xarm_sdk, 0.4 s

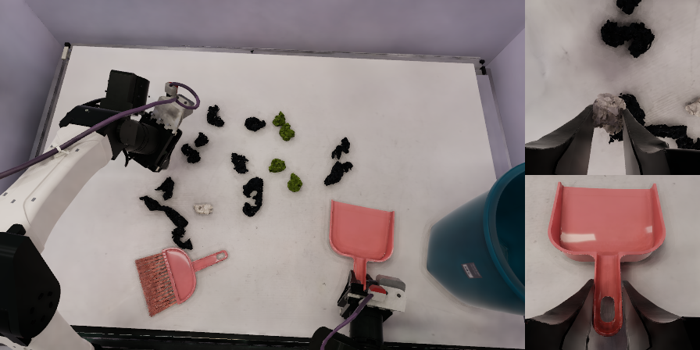R 191 -200 41, 92 -15 -36, -16 -99 0, 25. L 422 236 67, 30 -19 -93, -53 -85 0, 25. Camera 147 2 763, 34 1 -94, 4 -100 1
right.set_servo_cartesian([190.7, -200.0, 41.2, 179.5, -69.1, -9.0])
right.set_gripper_position(257)
left.set_servo_cartesian([422.4, 236.2, 67.1, 180.0, -21.0, -31.8])
left.set_gripper_position(254)

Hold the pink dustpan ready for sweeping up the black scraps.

right.set_servo_cartesian([191.2, -199.3, 41.0, 179.2, -69.1, -8.6])
right.set_gripper_position(0)
left.set_servo_cartesian([468.3, 295.5, 72.7, 180.8, -24.3, -30.9])
left.set_gripper_position(193)
